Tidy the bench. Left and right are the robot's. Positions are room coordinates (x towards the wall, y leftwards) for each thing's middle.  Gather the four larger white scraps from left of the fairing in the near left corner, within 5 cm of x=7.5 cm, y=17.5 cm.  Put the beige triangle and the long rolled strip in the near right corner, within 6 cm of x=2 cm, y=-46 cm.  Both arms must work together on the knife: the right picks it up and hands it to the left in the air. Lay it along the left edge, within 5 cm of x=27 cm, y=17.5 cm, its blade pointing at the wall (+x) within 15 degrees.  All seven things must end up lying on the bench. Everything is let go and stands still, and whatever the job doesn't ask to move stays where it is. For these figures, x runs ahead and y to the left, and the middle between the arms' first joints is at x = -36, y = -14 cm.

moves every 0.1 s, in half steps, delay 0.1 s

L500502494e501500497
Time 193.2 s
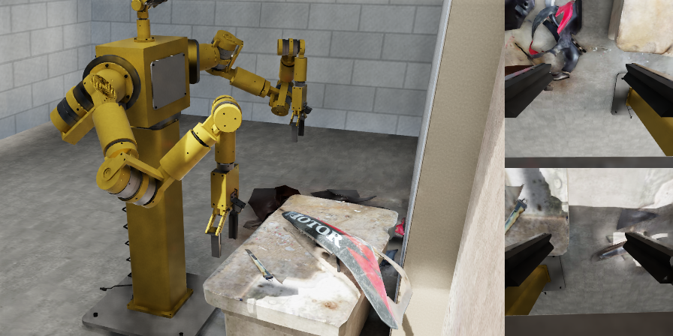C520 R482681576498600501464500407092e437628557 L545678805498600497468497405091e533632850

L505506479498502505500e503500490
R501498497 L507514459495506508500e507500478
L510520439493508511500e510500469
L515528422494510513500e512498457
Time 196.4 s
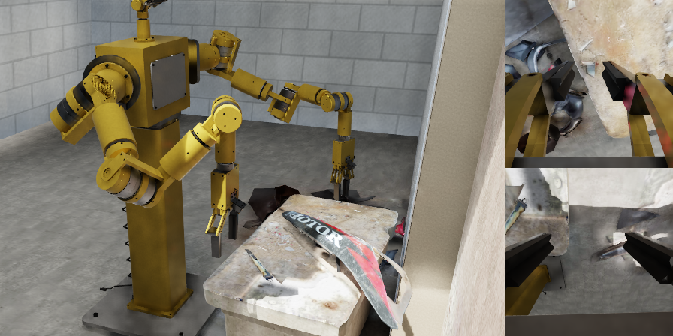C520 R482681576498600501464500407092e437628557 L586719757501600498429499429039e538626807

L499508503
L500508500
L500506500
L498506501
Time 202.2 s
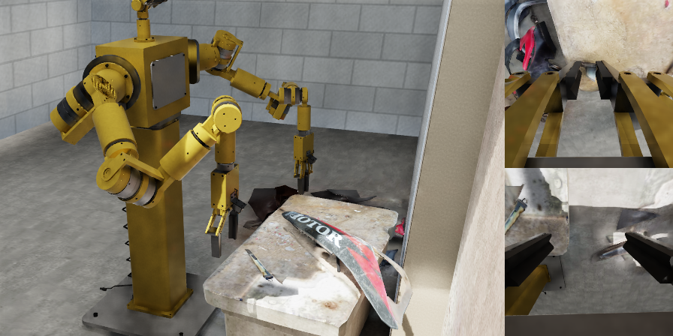C520 R482681576498600501464500407092e437628557 L549717768501600498442499418020e536631835

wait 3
L500504500
L500508500
L500510500
L500510500
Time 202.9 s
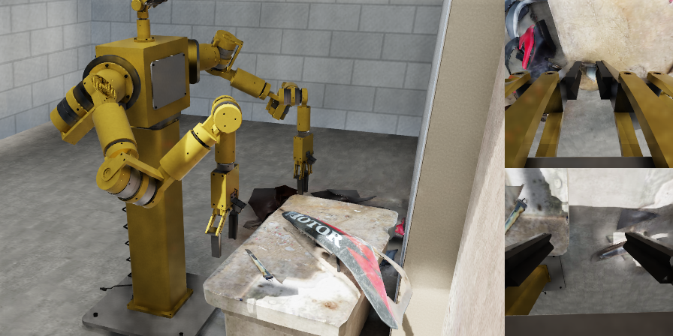C520 R482681576498600501464500407092e437628557 L549718768501600499442499418020e536631835

L500508500
L497506499
L499506498
L499506498
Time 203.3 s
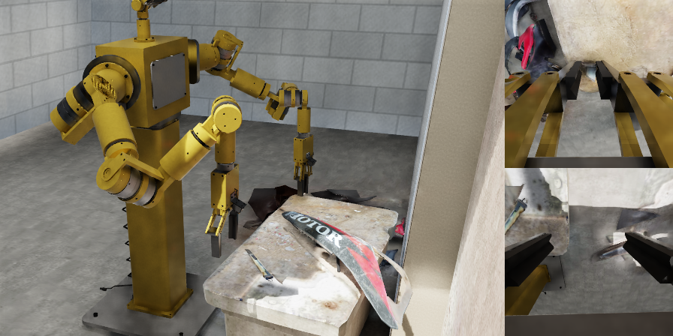C520 R482681576498600501464500407092e437628557 L549720768501600499443499418020e536632835

L500506500
L500506500
L500506500
L500506500
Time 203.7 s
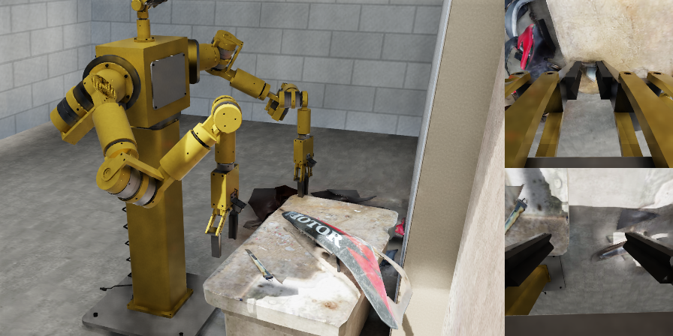C520 R482681576498600501464500407092e437628557 L549721768501600499443499418020e536632835

L498506501
L498504501
L500504500
L499506498
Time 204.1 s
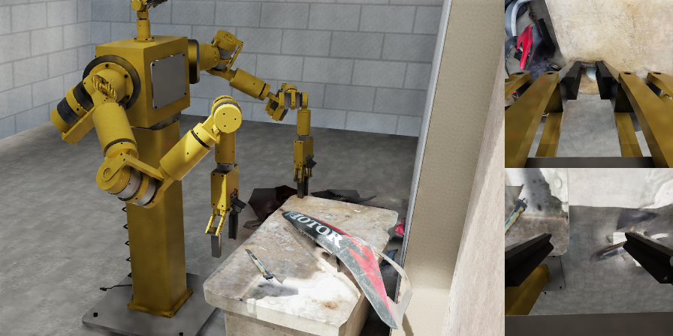C520 R482681576498600501464500407092e437628557 L549722768501600499443499418020e536633835

L499506498
hold
hold
hold
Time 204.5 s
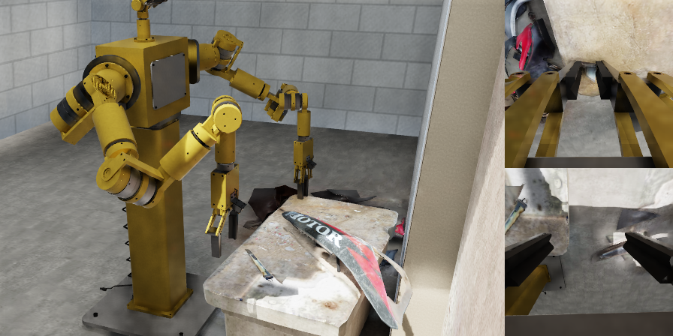C520 R482681576498600501464500407092e437628557 L549723768501600499443499418020e535633835

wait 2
L500500500502498499527
L500500500502498499527
L499498498500500500519
hold
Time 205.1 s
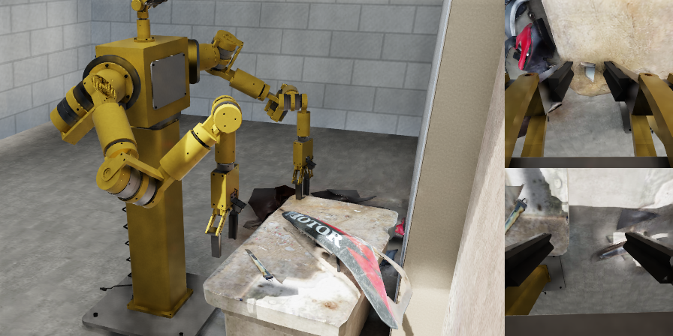C520 R482681576498600501464500407092e437628557 L549723768501600499443500418044e535633834

L501488502
L500476500
L501470497
L502468499
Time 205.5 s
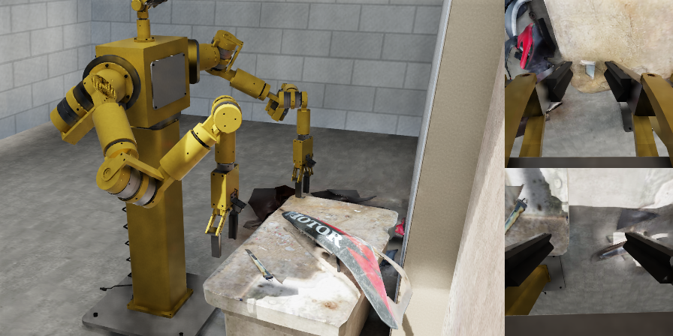C520 R482681576498600501464500407092e437628557 L549720768501600499443500418045e536632834

L502470499
L501484497
L502496499
L500498500
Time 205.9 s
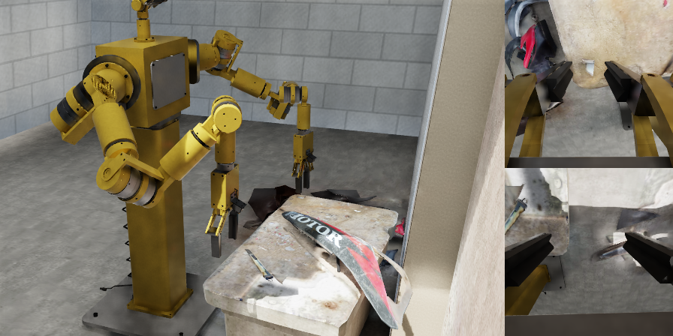C520 R482681576498600501464500407092e437628557 L549716768501600499443500418045e537631834

hold
L505500492500498500500e500500494
L518504474499488498500e500504477
L532506452498476494500e499508456
L541508430497468492500e497508433
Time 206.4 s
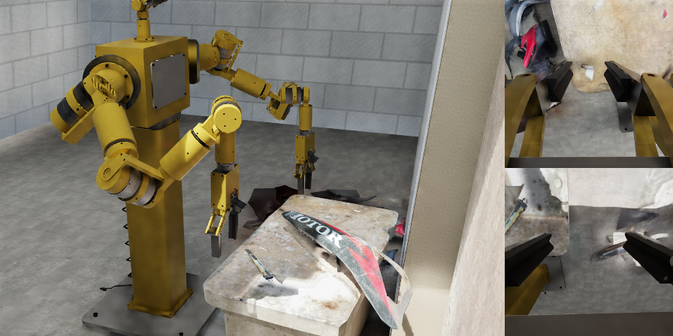C520 R482681576498600501464500407092e437628557 L552716765502600500449501414045e537631830

L547508413497462491500e494508413
L548506404497456491500e487506398
L543506400497452491500e481504388
L537504402498452488500e473498384
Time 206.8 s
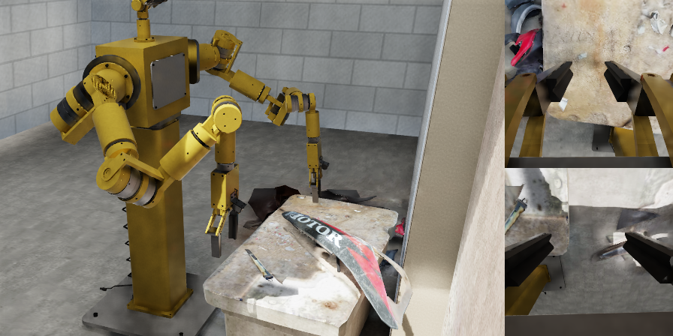C520 R482681576498600501464500407092e437628557 L563718749510600500479502402045e535632813

L528500407500454487500e465494385
L521496418500456487500e460490389
L510494428500460487500e456488401
L502492442500466487500e457486416
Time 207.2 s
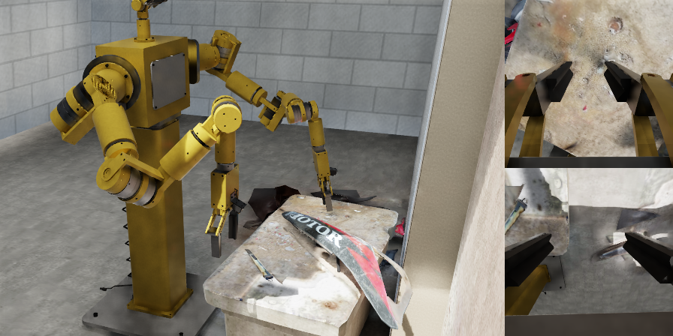C520 R482681576498600501464500407092e437628557 L570719732519598504515502401045e528631791

L498492454500472489500e460486431
L497492467501480491500e468488448
L497494480500490494500e480492469
L497496491e491498488
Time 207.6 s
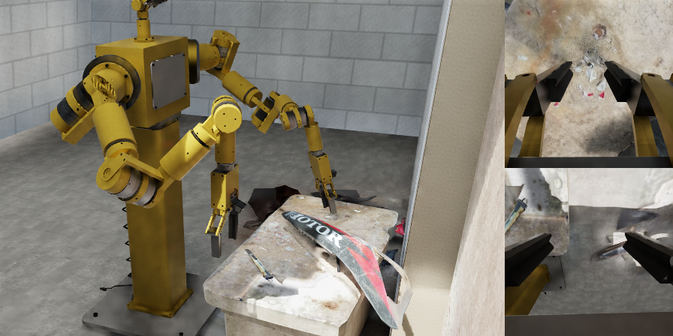C520 R482681576498600501464500407092e437628557 L571717724525596509533500406045e521629778

hold
hold
hold
hold
L500504500500498500487
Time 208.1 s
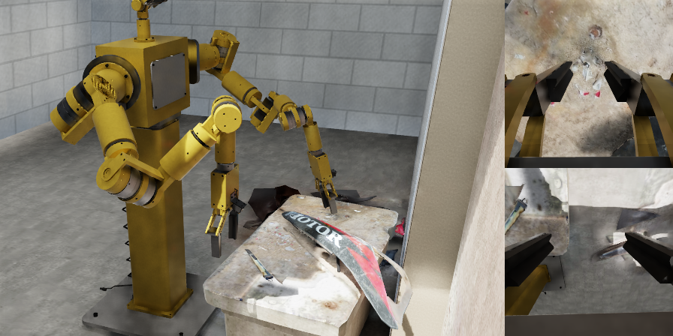C520 R482681576498600501464500407092e437628557 L571717723526596508534499406045e521629777

L501510502500498500487
L501510502501500502491
L499510503
L500506500
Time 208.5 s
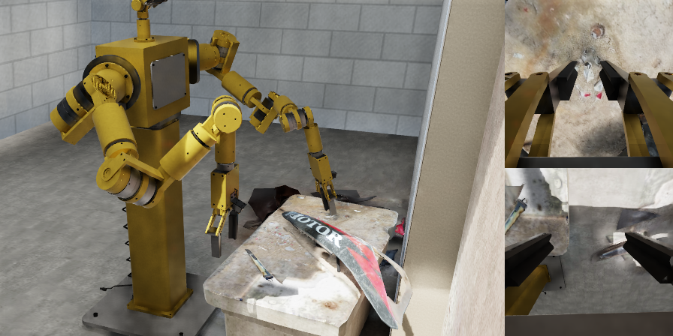C520 R482681576498600501464500407092e437628557 L571719724525596509535499406032e520629777

L500506500
L501506502
L501506502
L501506502
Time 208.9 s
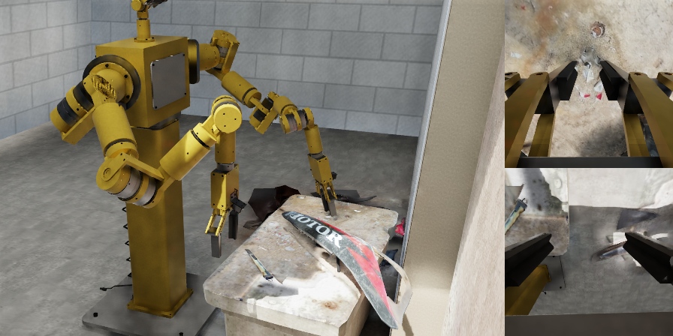C520 R482681576498600501464500407092e437628557 L571720724525596509535499406032e520629777

L500506500
L500506500
L501504502
L501504502e507492502
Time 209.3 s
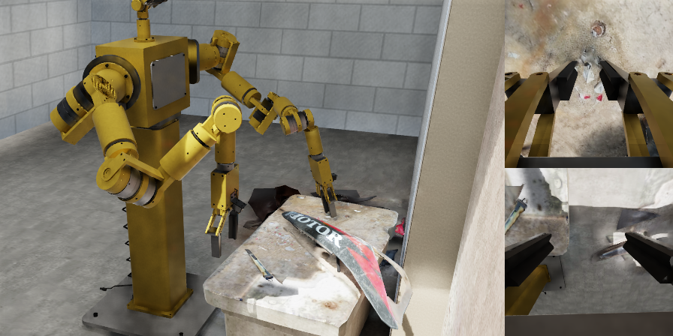C520 R482681576498600501464500407092e437628557 L571721724525596509535499406032e520629777

L501504502e507492502
L506502504
L503504501501498497500
L500504500
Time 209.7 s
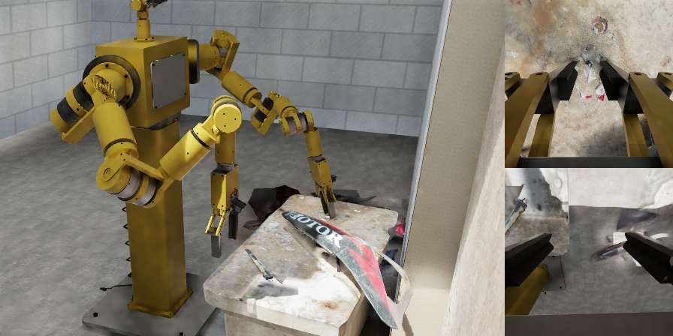C520 R482681576498600501464500407092e437628557 L571722725525596509534500406032e520629777

L499504498
hold
hold
hold
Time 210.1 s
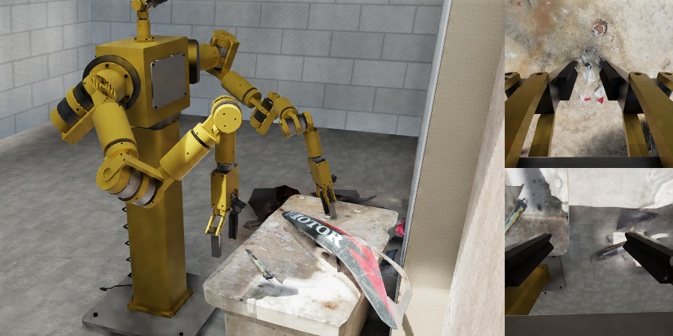C520 R482681576498600501464500407092e437628557 L571722724526596509535500406032e520629777

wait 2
L498500501500500500495
L499500503500500500495
L500500500500500500492
L500500500500500500492
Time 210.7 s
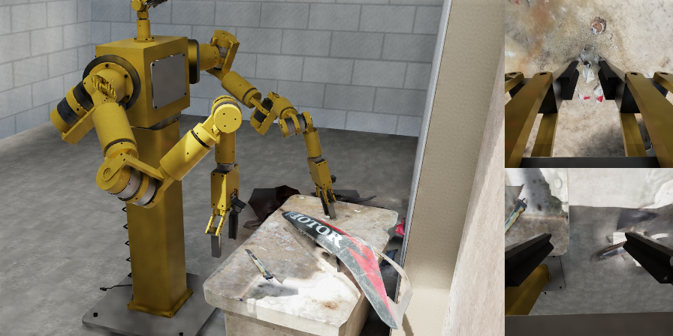C520 R482681576498600501464500407092e437628557 L571723724526596509535499406027e520629777

L500500500500500500492
L500500500500500500492
L500500500500500500492
L500500500500500500492
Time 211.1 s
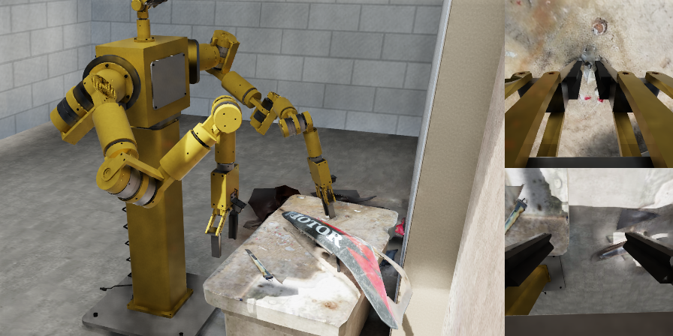C520 R482681576498600501464500407092e437628557 L571722724526596509535500406017e520629777

L500500500500500500494
L500500500500500500495
L500500500500500500495
L497490499500500500506
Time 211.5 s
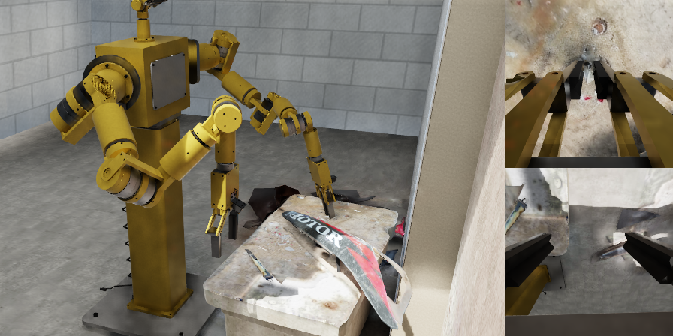C520 R482681576498600501464500407092e437628557 L571722724526596509535500406015e520629777

L497478499
L497470499
L499470498
L499470496
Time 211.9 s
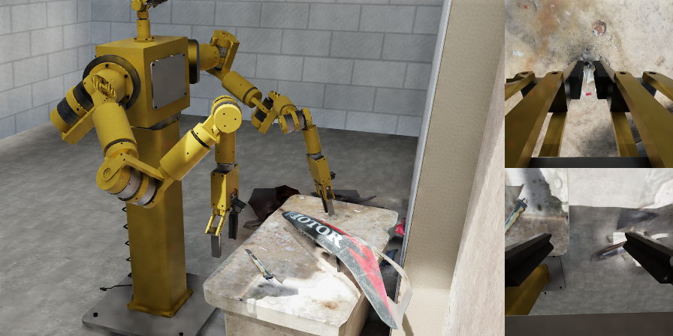C520 R482681576498600501464500407092e437628557 L570719724526596509535500406015e521628777

L499482498
L501494497
hold
hold
